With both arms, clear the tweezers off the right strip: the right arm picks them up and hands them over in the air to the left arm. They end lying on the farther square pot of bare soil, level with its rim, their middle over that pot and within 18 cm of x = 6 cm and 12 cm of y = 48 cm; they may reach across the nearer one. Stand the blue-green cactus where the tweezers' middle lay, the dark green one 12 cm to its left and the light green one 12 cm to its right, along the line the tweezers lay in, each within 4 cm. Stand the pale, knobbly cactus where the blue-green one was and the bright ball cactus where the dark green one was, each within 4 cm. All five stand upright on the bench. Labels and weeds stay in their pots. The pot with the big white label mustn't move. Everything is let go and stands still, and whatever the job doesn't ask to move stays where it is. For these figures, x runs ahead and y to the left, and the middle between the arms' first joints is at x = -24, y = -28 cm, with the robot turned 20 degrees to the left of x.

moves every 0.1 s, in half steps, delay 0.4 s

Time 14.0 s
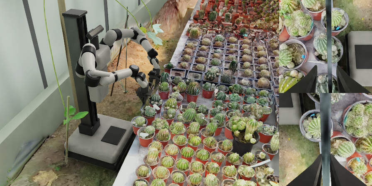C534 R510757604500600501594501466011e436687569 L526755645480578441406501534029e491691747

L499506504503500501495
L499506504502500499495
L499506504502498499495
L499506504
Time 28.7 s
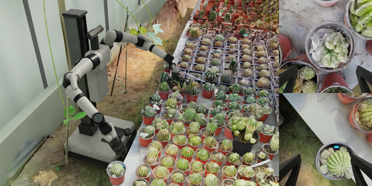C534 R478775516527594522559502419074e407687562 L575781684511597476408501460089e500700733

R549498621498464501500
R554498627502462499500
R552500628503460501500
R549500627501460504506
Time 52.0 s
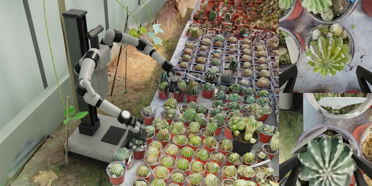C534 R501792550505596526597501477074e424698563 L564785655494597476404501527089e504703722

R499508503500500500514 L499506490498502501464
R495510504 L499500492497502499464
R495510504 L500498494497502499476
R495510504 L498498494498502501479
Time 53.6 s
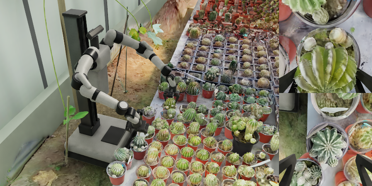C534 R499772550508596526598498478088e417687563 L561793654491597476404498527075e504708720

R494500500 L505486496
R494500500 L505484496
R494500500 L505486496
R496500501 L503490497
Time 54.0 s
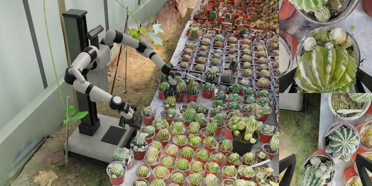C534 R491767552506596526597500478088e410680565 L562791655492597476404499527075e504706721

L502496499
hold
hold
hold
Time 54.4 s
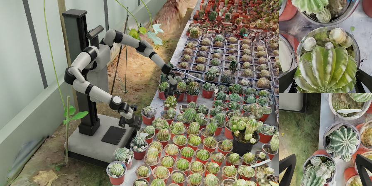C534 R491767552506596526597500477088e410680565 L563789654493597476404500527075e504706721

L484498508
L466498516
L440502530
L426504543499496498490
L425506546
L435510544501494497490
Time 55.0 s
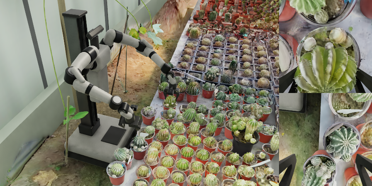C534 R491767552506596526597500477088e410680565 L560789654492597476404499528075e503705723

L447512536
L450514526
L462520518
L469522513
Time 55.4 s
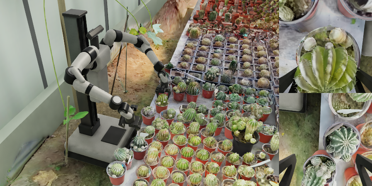C534 R491767552506596526597500477088e410680565 L545789661493597475404500527075e499701734

L482522509
L489522506
L497516503500500500516
L499510503500500500516
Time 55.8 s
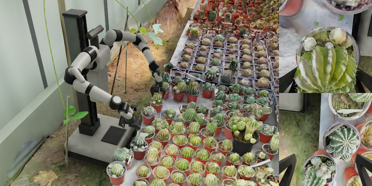C534 R491767552506596526597500477088e410680565 L537791665494597475403500525075e496699739

L499508504500500500514
L499510504
L498510505
L498512505
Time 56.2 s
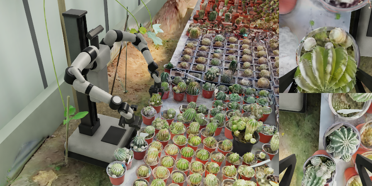C534 R491767552506596526597500477088e410680565 L535793666493597475403500525081e495700740

L499508503
L500484506
L500462511
L493420517
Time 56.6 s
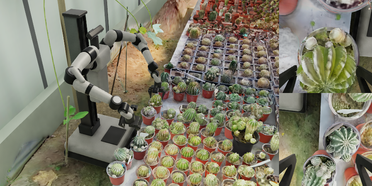C534 R491767552506596526597500477088e410680565 L535793665494597475403500525088e495699740

L488388519
L468394522
L448414527
L447446519
L455474518
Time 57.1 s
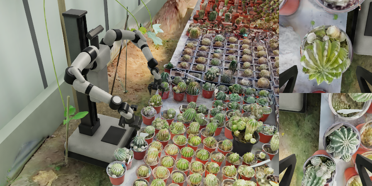C534 R491767552506596526597500477088e410680565 L534783667493596474403500526088e492694743

L479492512
L487500507
L497502503
L497502503
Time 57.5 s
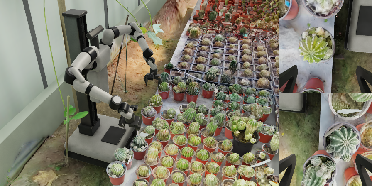C534 R491767552506596526597500477088e410680565 L526767670495596474404502526088e485682749

L497502503
L497502503
hold
hold
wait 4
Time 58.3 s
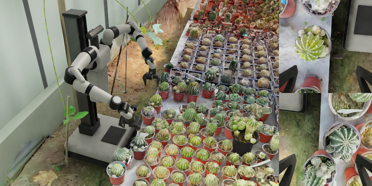C534 R491767552506596526597500477088e410680565 L524767671494596474403501526088e484681750

hold
hold
hold
hold
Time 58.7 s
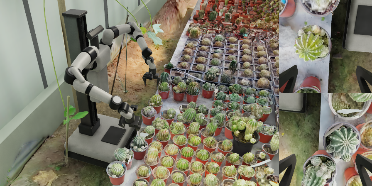C534 R491767552506596526597500477088e410680565 L524767671494596474403501525088e484681750

hold
hold
hold
hold
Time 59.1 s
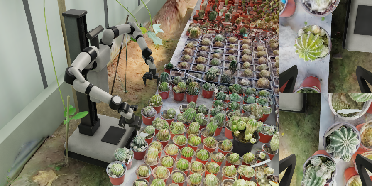C534 R491767552506596526597500477088e410680565 L524767671494596474403501525088e484681750

hold
hold
hold
hold
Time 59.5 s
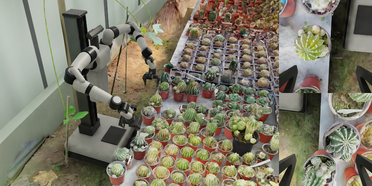C534 R491767552506596526597500477088e410680565 L524767671494596474403501525088e484681750

done
